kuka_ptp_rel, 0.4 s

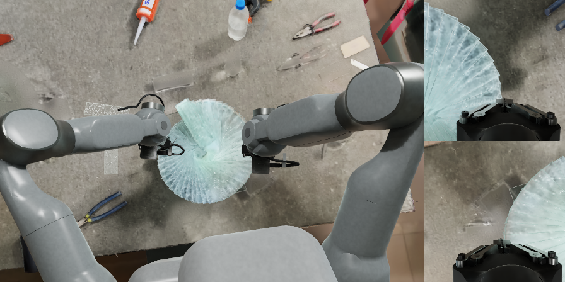R joints 64 72 -131 121 7 0 -32, 335 -167 127, 4 -7 -100, 17 98 -6, 0. L joints 142 71 -66 -95 22 -23 37, 404 131 45, -4 6 -100, 22 97 5, 0. Camera 114 -1 1313, 23 -3 -97, -14 -99 0

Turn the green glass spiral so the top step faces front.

R: PTP_REL {A1 -0.18, A2 -0.06, A3 -0.49, A4 -2.96, A5 -9.79, A6 6.54, A7 1.64}
L: PTP_REL {A1 0.21, A2 -2.02, A3 -0.63, A4 -2.87, A5 -7.49, A6 6.57, A7 3.53}
